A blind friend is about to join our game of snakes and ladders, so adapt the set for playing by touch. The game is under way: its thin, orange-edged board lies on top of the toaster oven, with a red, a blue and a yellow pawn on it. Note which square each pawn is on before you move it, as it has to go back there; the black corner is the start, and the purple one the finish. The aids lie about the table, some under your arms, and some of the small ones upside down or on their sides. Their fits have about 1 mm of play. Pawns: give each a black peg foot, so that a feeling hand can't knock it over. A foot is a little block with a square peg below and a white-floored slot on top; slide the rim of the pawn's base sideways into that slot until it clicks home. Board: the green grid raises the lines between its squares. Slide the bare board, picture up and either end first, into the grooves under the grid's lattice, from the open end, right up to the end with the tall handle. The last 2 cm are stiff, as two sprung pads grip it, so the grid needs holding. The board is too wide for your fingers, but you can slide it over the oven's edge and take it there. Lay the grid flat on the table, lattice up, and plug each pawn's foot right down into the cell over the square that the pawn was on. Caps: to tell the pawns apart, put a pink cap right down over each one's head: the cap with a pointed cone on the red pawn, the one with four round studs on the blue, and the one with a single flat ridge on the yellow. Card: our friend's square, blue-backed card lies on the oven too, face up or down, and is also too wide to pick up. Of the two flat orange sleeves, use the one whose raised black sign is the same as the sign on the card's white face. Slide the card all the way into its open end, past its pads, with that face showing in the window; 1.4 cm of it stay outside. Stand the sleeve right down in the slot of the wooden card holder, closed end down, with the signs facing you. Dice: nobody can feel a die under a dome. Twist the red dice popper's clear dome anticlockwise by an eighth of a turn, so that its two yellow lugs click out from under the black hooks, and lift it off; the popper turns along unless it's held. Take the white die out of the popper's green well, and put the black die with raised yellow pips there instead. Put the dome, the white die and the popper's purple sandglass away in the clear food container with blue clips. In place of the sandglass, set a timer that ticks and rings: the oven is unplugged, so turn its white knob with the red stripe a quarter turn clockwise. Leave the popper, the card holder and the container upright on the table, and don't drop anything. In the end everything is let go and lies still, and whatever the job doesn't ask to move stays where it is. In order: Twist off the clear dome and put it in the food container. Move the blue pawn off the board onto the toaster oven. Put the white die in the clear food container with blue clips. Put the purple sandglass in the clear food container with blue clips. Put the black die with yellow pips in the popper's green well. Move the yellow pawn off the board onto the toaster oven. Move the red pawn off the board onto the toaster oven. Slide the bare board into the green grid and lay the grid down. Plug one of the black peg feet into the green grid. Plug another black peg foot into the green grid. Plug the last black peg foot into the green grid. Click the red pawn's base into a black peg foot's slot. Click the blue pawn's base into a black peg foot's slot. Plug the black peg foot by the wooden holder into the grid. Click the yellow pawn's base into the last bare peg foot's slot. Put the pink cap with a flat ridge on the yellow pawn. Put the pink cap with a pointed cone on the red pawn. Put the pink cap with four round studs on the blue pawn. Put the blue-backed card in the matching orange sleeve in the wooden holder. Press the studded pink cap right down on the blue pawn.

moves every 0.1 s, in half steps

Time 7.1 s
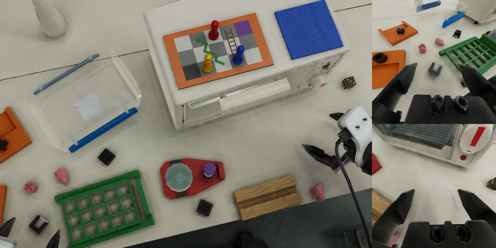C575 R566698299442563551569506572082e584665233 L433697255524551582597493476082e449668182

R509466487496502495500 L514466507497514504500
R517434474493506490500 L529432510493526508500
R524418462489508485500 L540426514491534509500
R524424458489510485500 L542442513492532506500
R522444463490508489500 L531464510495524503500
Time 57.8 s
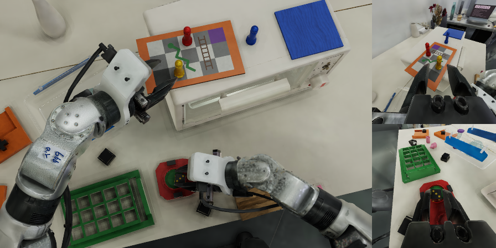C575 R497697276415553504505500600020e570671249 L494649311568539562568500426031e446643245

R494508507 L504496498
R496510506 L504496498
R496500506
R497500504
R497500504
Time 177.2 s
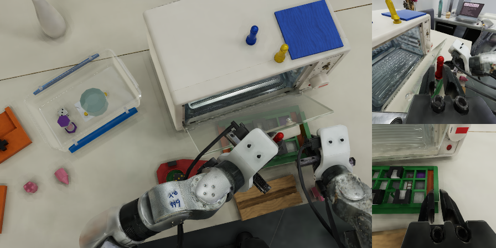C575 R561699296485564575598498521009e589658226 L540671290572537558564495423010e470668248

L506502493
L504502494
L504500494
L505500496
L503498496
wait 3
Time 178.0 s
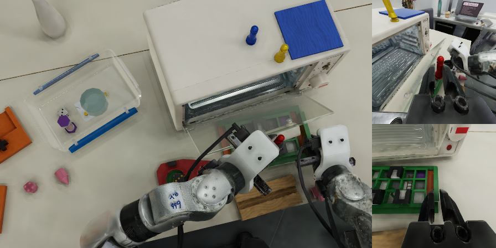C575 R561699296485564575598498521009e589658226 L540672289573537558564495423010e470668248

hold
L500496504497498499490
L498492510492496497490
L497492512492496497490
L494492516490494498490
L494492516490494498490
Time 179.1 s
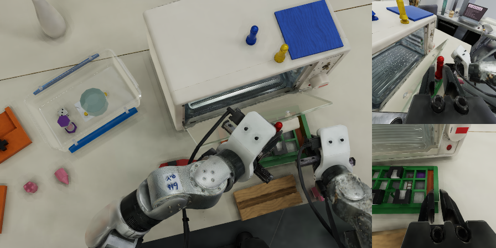C575 R561699296485564575598498521009e589658226 L539669293571541557567483428010e472666250

L496492515489494496490
L497492512490496498490
L495492513490496498490
L495492513488496499490
L497494512488496499490
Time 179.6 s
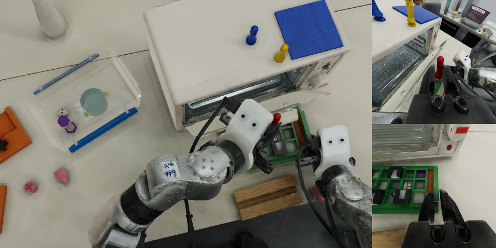C575 R561699296485564575598498521009e589658226 L539667296570544557570477432010e474664252

L495496513488496499490
L495494513488496499490
L495492513490496498490
L497492512490498498490
L495492513488496497490
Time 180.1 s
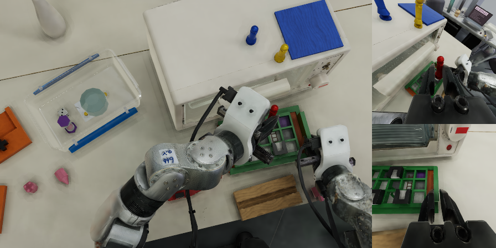C575 R561699296485564575598498521009e589658226 L538666299569547556572471436010e475661253

L497494512490498498490
L497494512488498497490
L497494512488498499490
L497492512490496498490
L498494510490496498490
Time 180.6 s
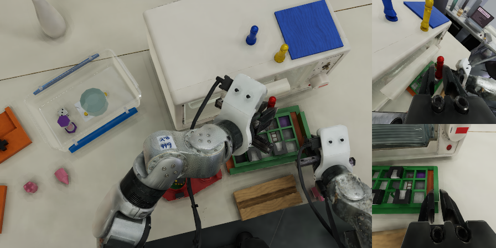C575 R561699296485564575598498521009e589658226 L537665301568550554573465441010e476658255

L497492512489496496490
L497492512490498498490
L497492512488498499490
L497494512488498499490
L496494511489498496490
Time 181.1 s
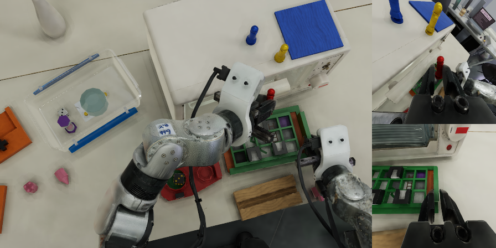C575 R561699296485564575598498521009e589658226 L536664304567553552574459446010e477655256

L497494512489498496490
L497492512489498496490
L497492512490498498490
L498494510490500498490
L500494509492502497490
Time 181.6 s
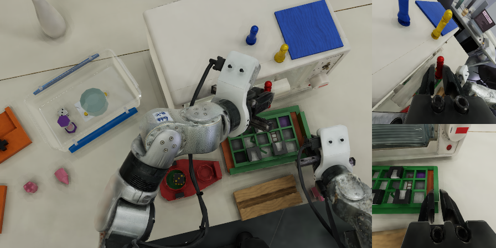C575 R561699296485564575598498521009e589658226 L536663307567555549574454451010e478651257

L500494509492502497490
L496496511493500499490
L493496512494500501490
L493496512493500499490
L491498513494500501490
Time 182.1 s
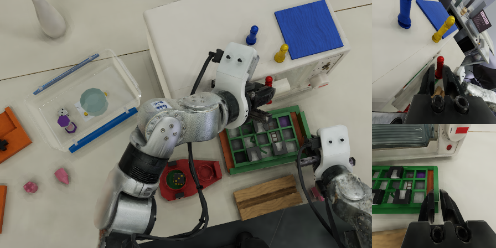C575 R561699296485564575598498521009e589658226 L536662308570556544572448453010e479647258

L493498512494500501490
L492498511
L494498505
L495498503
L495496503
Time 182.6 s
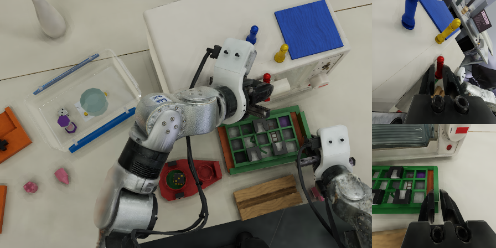C575 R561699296485564575598498521009e589658226 L535663309570558543572447455010e479644259

L495496503
L495496504
L499496503
L499496503
hold
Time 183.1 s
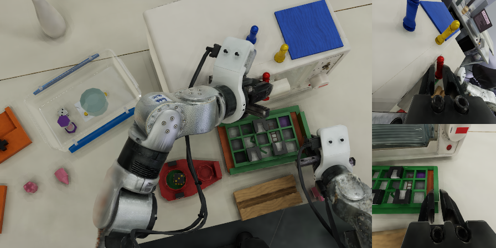C575 R561699296485564575598498521009e589658226 L535662310569558543572447455010e479644259

hold
L500484496
L503468492503498501490
L499460494519494502490
L499456494532494503490
L496458497543492502490
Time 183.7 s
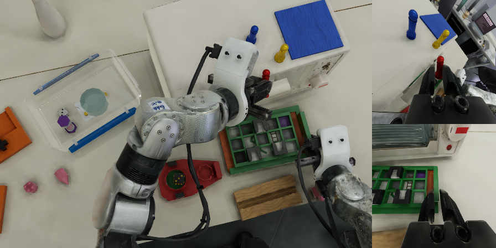C575 R561699296485564575598498521009e589658226 L534657310565555553576456452010e478646258

L493460503546490503490
L489468510546490505490
L485476516546488509490
L482486522546488509490
L481492525547488506490
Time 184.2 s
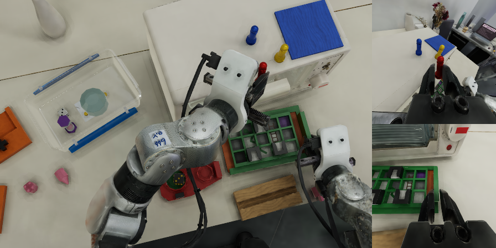C575 R561699296485564575598498521009e589658226 L531652313558537573581477446010e475653256

L478496528547488506490
L480496527545488507490
L487494519533492504490
L490498516526494503490
L491502513521494501490
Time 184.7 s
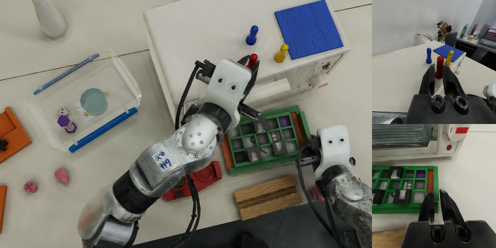C575 R561699296485564575598498521009e589658226 L527653318552519583585494448010e471659254

L487508515521492501490
L492504511516494501490
L494506507509498500490
L495512504
L495520503
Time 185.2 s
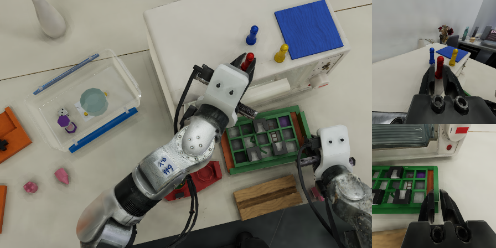C575 R561699296485564575598498521009e589658226 L527654319551513585586499449010e470661253

L495516503
L496508502
L496504502
L496504502
L496504502
L496506502
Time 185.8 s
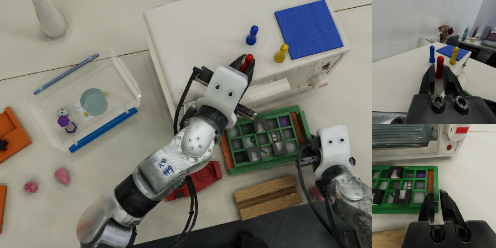C575 R561699296485564575598498521009e589658226 L527655319551512585586499449010e470662252

L496504502
L496504502
L498504501
L498504501
L498504501
L498504501
L498504501
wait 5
L500500500
L499496498
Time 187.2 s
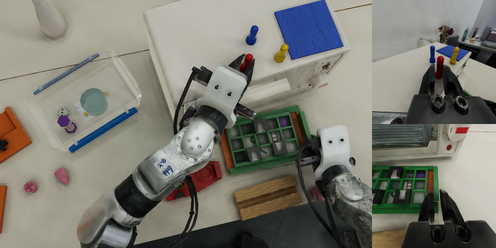C575 R561699296485564575598498521009e589658226 L526655319551512585586499449010e470662252

L497498499500500500521
L499498498500500500521
L502494499502500499517
L507484497505502496500
L507484497505502496500
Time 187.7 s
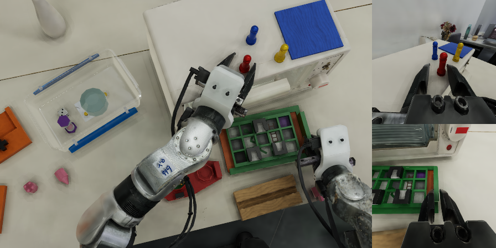C575 R561699296485564575598498521009e589658226 L525657319549514586587499450030e470662252

L507484497505502496500
L507488497
L502490495495508504500
L499492494485512511500
L498498490476516516500
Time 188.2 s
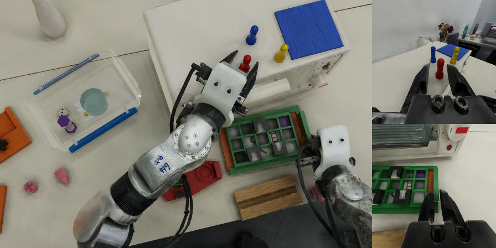C575 R561699296485564575598498521009e589658226 L526654319552518583584501446030e469659253

L493504490472514515500
L489508492470514516500
L491508491470514516500
L493510494480508509500
L492510497488504503500
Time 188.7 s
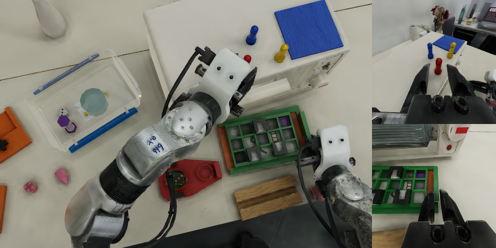C575 R561699296485564575598498521009e589658226 L525654316557536574579501438030e469651256

L494506501
L495504503
L496504502
L496502502
hold
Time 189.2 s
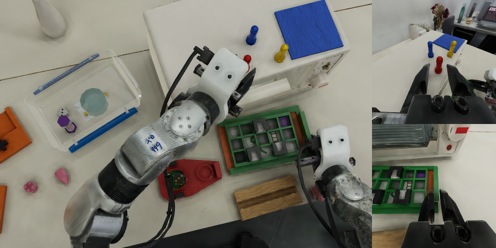C575 R561699296485564575598498521009e589658226 L525655316558537573579500438030e468650256

hold
hold
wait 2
L502502504
L506504508
L510506513
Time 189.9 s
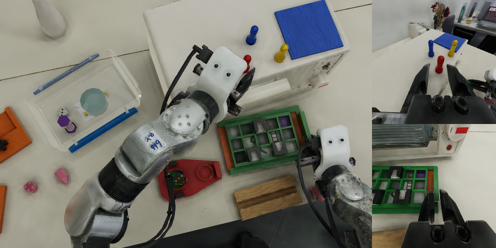C575 R561699296485564575598498521009e589658226 L525656317558538572578498438030e469650256

L511504510
L504502509
L503500505
L502498504501498502470
L503496501501498502470
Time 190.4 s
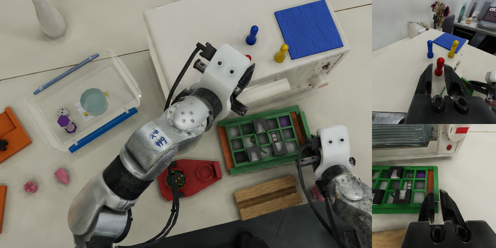C575 R561699296485564575598498521009e589658226 L526656318558538572579498438014e470650257

L501496502501500502482
L500498500503500501490
L500498500503500501490
L500498500503500501490
hold
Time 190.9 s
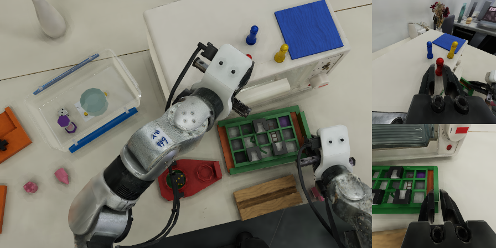C575 R561699296485564575598498521009e589658226 L526656318558538572578499438010e470650257

hold
hold
hold
L500484500
L500468500
L509444476
